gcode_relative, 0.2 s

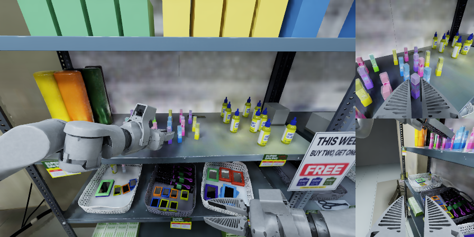R 330 -85 279, 35 87 -36, 93 -37 0, 49. L 542 58 437, 80 -42 -44, -47 -88 0, 25. Base. Camera 54 23 749, 89 0 -45, 0 -100 0

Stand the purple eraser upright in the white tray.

T1 G91 G1 X0.0 Y0.0 Z0.0 A0.0 B0.0 C0.0 S50.0
T2 G91 G1 X0.7 Y0.3 Z2.1 A0.0 B-0.2 C0.1 S20.3
